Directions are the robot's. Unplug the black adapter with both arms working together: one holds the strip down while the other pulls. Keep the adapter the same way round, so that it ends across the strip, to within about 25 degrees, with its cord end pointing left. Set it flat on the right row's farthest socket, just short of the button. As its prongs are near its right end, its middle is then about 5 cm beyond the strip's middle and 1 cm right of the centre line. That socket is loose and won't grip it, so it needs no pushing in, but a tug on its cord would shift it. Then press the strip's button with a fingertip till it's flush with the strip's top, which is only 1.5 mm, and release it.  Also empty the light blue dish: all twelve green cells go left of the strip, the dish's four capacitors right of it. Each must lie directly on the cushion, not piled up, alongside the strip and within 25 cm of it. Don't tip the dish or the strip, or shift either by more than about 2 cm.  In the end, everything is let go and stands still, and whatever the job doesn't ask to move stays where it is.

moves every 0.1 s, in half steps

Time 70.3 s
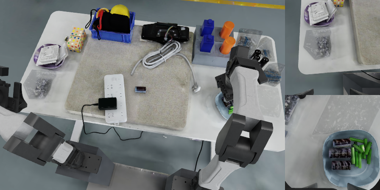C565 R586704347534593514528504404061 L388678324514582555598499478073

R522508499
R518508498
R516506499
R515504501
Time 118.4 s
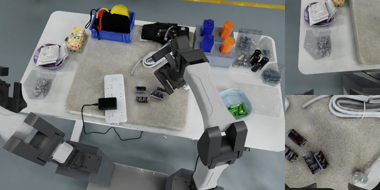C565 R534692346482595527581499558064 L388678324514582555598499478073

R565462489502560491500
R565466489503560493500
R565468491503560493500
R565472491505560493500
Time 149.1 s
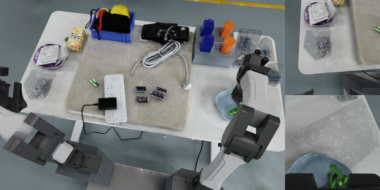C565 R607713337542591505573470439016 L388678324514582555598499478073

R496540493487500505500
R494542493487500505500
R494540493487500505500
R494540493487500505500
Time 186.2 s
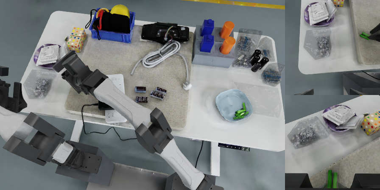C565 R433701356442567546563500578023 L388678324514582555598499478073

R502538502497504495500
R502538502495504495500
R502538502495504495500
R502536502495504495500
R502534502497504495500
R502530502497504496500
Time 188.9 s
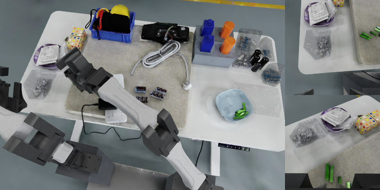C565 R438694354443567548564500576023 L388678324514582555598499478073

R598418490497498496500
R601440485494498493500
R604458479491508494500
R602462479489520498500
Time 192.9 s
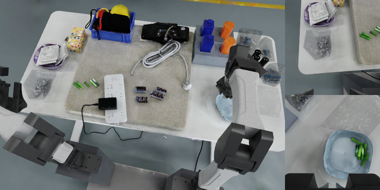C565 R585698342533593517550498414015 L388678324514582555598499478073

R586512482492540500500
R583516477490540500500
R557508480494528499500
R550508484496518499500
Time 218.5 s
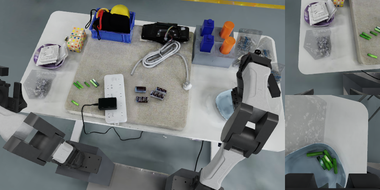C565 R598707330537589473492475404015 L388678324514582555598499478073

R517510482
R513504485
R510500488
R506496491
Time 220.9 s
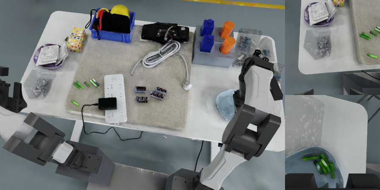C565 R600708328537589474492474404015 L388678324514582555598499478073

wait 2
R503502495
R506504491498502500500
R508506488498504502500
R506510491496504503500
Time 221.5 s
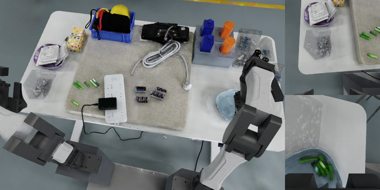C565 R601709326536589472491474404015 L388678324514582555598499478073

R501514496495502503500
R498516498495500503500
R496522499493500504500
R495528497491500504500
R495532497489500506500
R495536497487500507500
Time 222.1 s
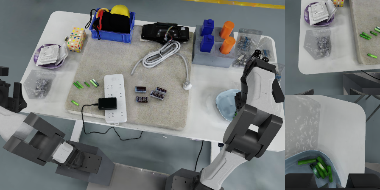C565 R602710326535589471491473404015 L388678324514582555598499478073

R495540497487500507500
R495536497489500506500
R495536497489500506500
R495538497489500506500
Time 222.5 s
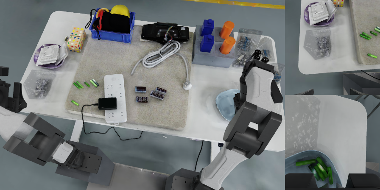C565 R601712325534589469491470405015 L388678324514582555598499478073

R495538495487500507500
R495540495487500507500
R495538495487500507500
R495536495489500506500
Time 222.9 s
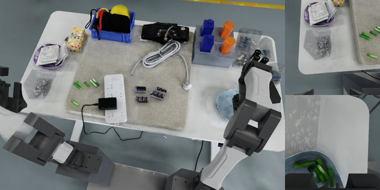C565 R601715325533588466492467406015 L388678324514582555598499478073

R495538495487500507500
R493538495487500507500
R493538495487500507500
R495536495487500507500
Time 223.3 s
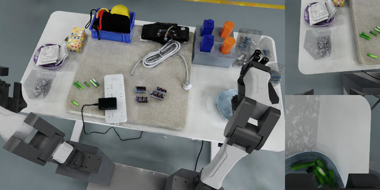C565 R601717325532588464492465407015 L388678324514582555598499478073

R500500500500500500500
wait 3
R499506504
R499508506
R499508506500500500485
R499508506500500500485
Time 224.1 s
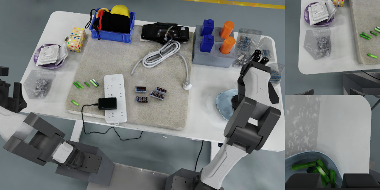C565 R601717325532588464492465407006 L388678324514582555598499478073

R499508506498500500495
R499508504498500500495
R499508504498500500495
R499494506504500499495
R500480508509500496495
R498460511515500493495
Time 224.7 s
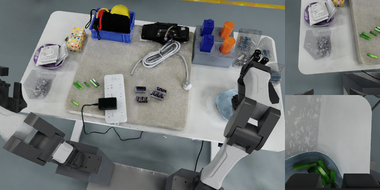C565 R602717325533588466492466406006 L388678324514582555598499478073

R498440511521500492495
R484432513525492495495
R473432516526482499495
R455440518525472503495
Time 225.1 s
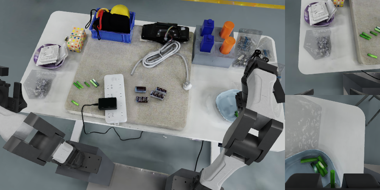C565 R601705326538590478493479402006 L388678324514582555598499478073

R442446524526464509495
R436454526527460511495
R438458527527458513495
R455476521520470510495
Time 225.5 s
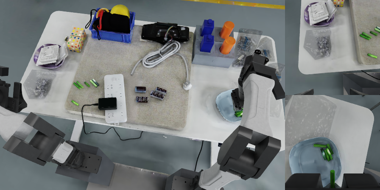C565 R594696328539592497511492401006 L388678324514582555598499478073

R472490520512480510495
R481504516506490507495
R484510513502492508495
R486510511499494506495
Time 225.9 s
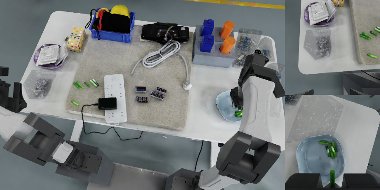C565 R593695329538592502516496401006 L388678324514582555598499478073

R486508509499496506495
R486508509499496506495
R486508509499496506495
R486508509499496506495
R486508509499496506495
R486508509499496506495
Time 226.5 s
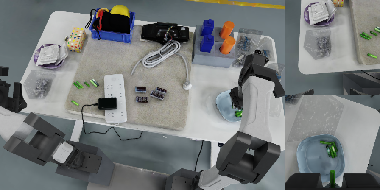C565 R592695329538593503517496401006 L388678324514582555598499478073

R488508509499498506495
R493508506
R497506505
R498504502
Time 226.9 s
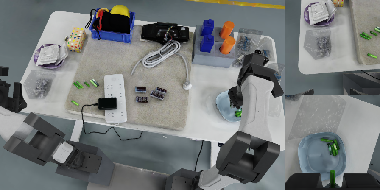C565 R591695329536593503518497402006 L388678324514582555598499478073

R500504502
R500504502
R500504502
R500504502
R500504502
R500504502
hold
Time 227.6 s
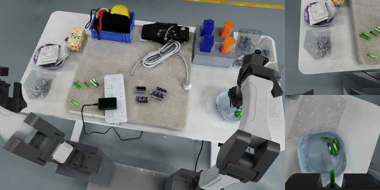C565 R591696330535593503518496402006 L388678324514582555598499478073

hold
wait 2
R479492515504486499495
R456488525506474499495
R434484538508462498495
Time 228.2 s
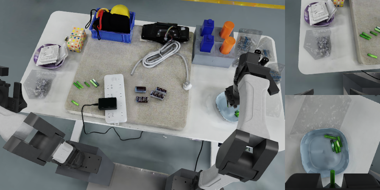C565 R586696331535594505525496403006 L388678324514582555598499478073

R427480544512456498495
R430474545514456497495
R432470547516456497495
R432466547516456499495
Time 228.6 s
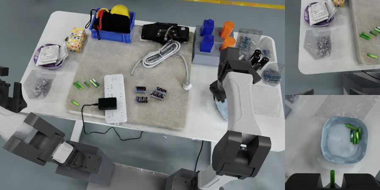C565 R574695338532593515546498411006 L388678324514582555598499478073

R431464549516456499495
R430466547516456499495
R428470546514456499495
R427474544512456498495
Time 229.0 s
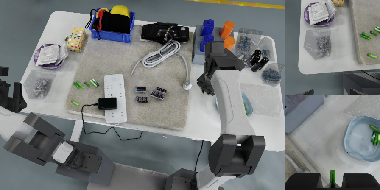C565 R562691344527592528565504424006 L388678324514582555598499478073

R427476542512456498495
R425478532512456498495
R424478520510456498495
R422480508510454498495
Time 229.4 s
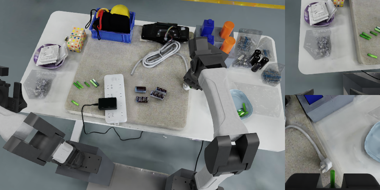C565 R550688348521591536579506439006 L388678324514582555598499478073

R419480504512454500495
R418480501512454500495
R418480497514456499495
R419480492514456499495
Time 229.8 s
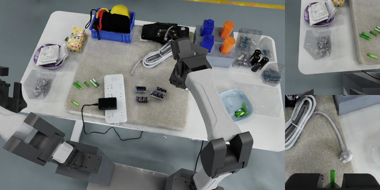C565 R534687348511590543592507462006 L388678324514582555598499478073

R419480492514456499495
R420480490514456499495
R420482490514456499495
R419482492515456501495
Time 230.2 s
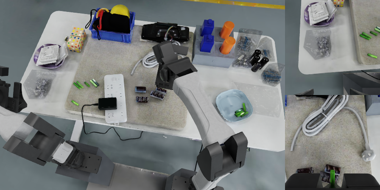C565 R520686346500588548599508485006 L388678324514582555598499478073

R419482492515456501495
R419482494515454501495
R417482495515454501495
R414482497513454501495
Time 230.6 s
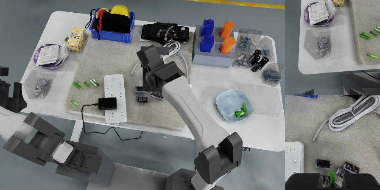C565 R507685344488586551599508508006 L388678324514582555598499478073

R411482502513454501495
R409486505513454501495
R413490502512454500495
R412492500512454500495
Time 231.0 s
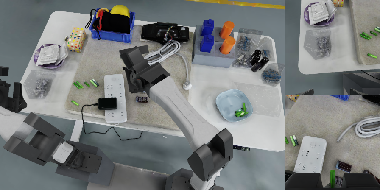C565 R495683343478584550595508529006 L388678324514582555598499478073

R412490500512454500495
R410488500512454500495
R410488500512454500495
R410488498513454501495
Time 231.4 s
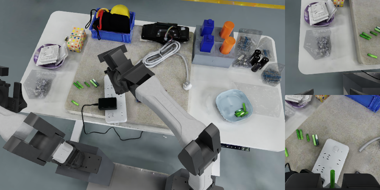C565 R478682342465581546585506553006 L388678324514582555598499478073

R413490495512454500495
R413494495512454500495
R413496495512454500495
R415506493510456498495
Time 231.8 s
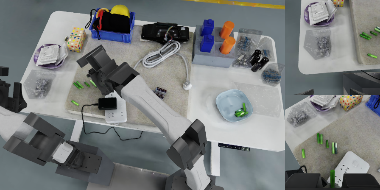C565 R464681341454578542571504571006 L388678324514582555598499478073

R418514490507456496495
R423526492505470497495
R429538492501482496495
R438552495499492496495
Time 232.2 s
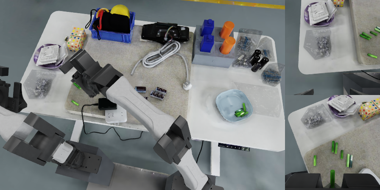C565 R450685340448577536559502581006 L388678324514582555598499478073

R441560500
R447566503
R447560509
R458536513505504503495
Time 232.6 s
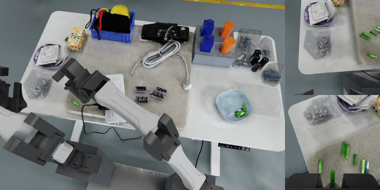C565 R442697338450580532556503583006 L388678324514582555598499478073

R462526516507504505495
R465518517509504504495
R465518519509506504495
R473516516507506503495
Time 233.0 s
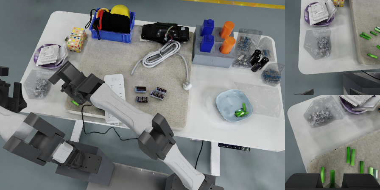C565 R437701339449579533556502583006 L388678324514582555598499478073

R480520512504506501495
R486520513504504501495
R489518515505504503495
R491514514505504503495
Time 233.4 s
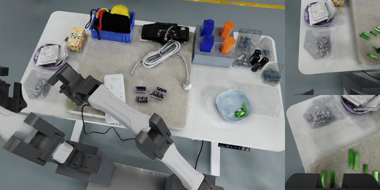C565 R435703339448579534556502583006 L388678324514582555598499478073

R492520512
R496528509
R498534509
R499536506
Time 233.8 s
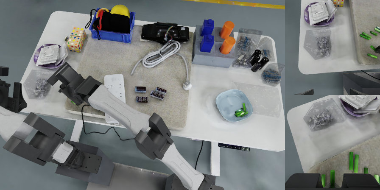C565 R434703340447577534556502583006 L388678324514582555598499478073

R501534506499504496495
R503530505501504496495
R503524505501504496514
R503522505501504496509
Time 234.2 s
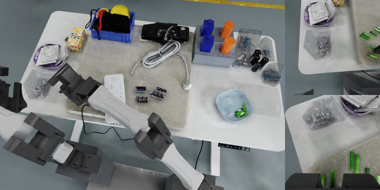C565 R434705340447578534556502583013 L388678324514582555598499478073

R503518504502504498509
R503518504502504498495
R503520504
R503514504
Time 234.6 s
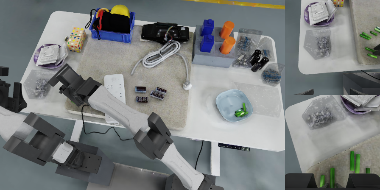C565 R434706340447578534556502583015 L388678324514582555598499478073

R503512504
R503512504
R503512504
R503512504
R503512504
R503512504
R503512504
R505512503
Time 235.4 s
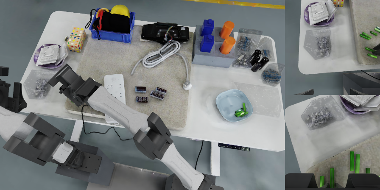C565 R434706340448578535557501582015 L388678324514582555598499478073

R505510503
R504508501
R505506503
R505506503
R505506503
R504506501
R505506503
R504480501502502502500
R504456501506502507500
R515432501506502507500
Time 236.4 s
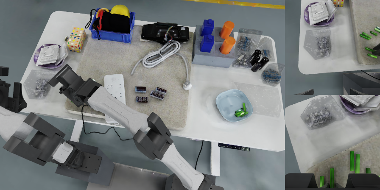C565 R434706340448577536558501582015 L388678324514582555598499478073

R525410501508502509500
R547396499505500505500
R565386497
R578390494500500500500
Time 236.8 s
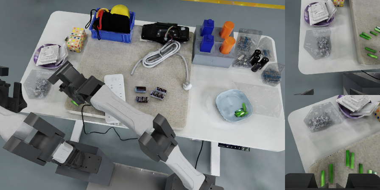C565 R438697340447576537558501581015 L388678324514582555598499478073

R589402496
R593420495497498495500
R596434488494496493500
R599448484493502495500
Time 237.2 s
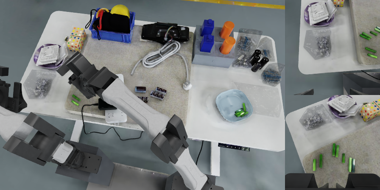C565 R450687341449577539560500580015 L388678324514582555598499478073

R603456483491512498500
R603462487492522500500
R598462492493528504500
R597468496495534507500
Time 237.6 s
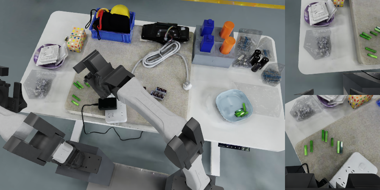C565 R465686339455581539568503573015 L388678324514582555598499478073

R598472498495538507500
R595472505500542508500
R590468510502542510500
R590468510502542510500
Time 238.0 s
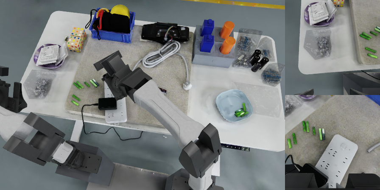C565 R480687338464583543581505558015 L388678324514582555598499478073

R590470510502542510500
R592472510502542508500
R591474508500542508500
R591476506500542508500
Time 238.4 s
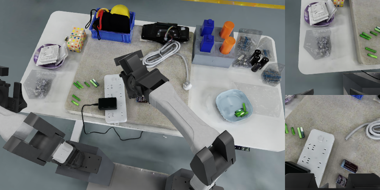C565 R494686340473583548592507539015 L388678324514582555598499478073

R593478503499542506500
R594480499499540506500
R594480499499540506500
R597482496497540505508
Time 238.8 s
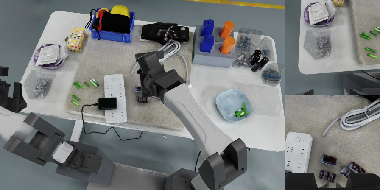C565 R508686341482583552598509519016 L388678324514582555598499478073

R597484494497540505508
R596488490495540503505
R595490486495540503500
R596490488495540503500
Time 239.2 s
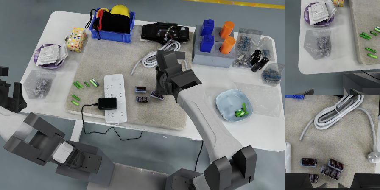C565 R522687342492585553599511498023 L388678324514582555598499478073

R595490486495540503500
R597490486495540503500
R595492484493538504500
R593496485493538504500
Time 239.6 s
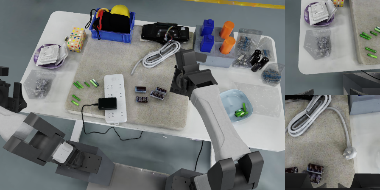C565 R535688342500586551597512480023 L388678324514582555598499478073

R590498483492538502500
R590500483492538502500
R589502484494538501500
R590506483495538503500
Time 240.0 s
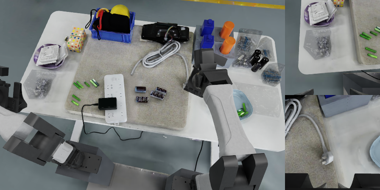C565 R551689342511588546590511457023 L388678324514582555598499478073

R589510484492538502500
R587512486493538504500
R585514488492538502500
R586520490490538502500
